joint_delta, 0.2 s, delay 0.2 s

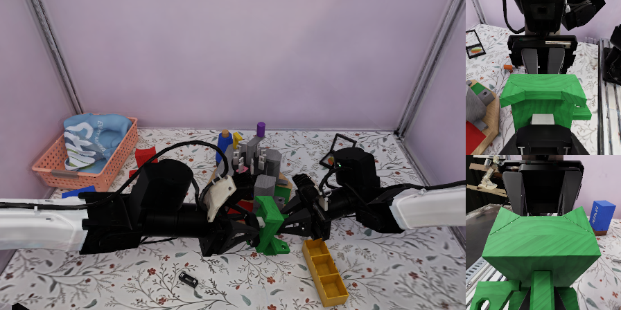R joints 37 94 44 25 -71 -22, 196 -62 186, -30 94 -13, 95 30 -1, 14. L joints -62 83 52 4 10 3, 178 -7 212, 26 -87 -41, -96 -29 2, 44. Camera -171 12 679, 76 2 -65, 2 -100 0

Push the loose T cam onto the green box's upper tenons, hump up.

R500500500500500500486 L499510506511499498456
